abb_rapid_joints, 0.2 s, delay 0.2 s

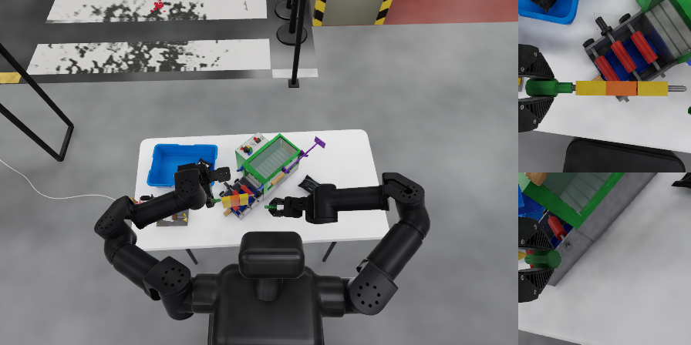R joints -100 -46 122 -126 117 -36 9, 395 -31 147, 32 52 -80, -94 8 -32, 22. L joints -70 59 -75 -127 -15 78 -93, 396 229 213, 1 -4 -100, -98 -18 0, 24. Camera -93 15 1377, 47 1 -88, 1 -100 -1
T_ROB_R: MoveAbsJ [-99.8,-46.4,121.7,-125.7,116.7,-35.8,9.3], vmax, fine, tool0;
T_ROB_R: g_MoveTo 21.8;
T_ROB_L: MoveAbsJ [-70.3,58.6,-75.0,-127.1,-15.3,78.3,-92.7], vmax, fine, tool0;
T_ROB_L: g_MoveTo 23.7;

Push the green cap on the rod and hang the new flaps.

T_ROB_R: MoveAbsJ [-108.5,-46.3,123.7,-126.1,132.6,-31.0,-1.8], vmax, fine, tool0;
T_ROB_R: g_MoveTo 8.6;
T_ROB_L: g_MoveTo 8.2;
